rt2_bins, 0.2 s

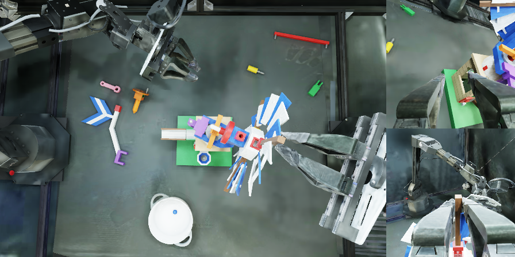R 12 -113 402, 39 92 4, 92 -38 -2, 8. L 178 6 172, -38 -85 -36, -85 18 49, 28. Camera 2 -4 694, 9 2 -100, 1 -100 -2

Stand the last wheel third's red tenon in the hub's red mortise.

0 128 128 128 128 128 128 255 128 128 128 128 128 128 135
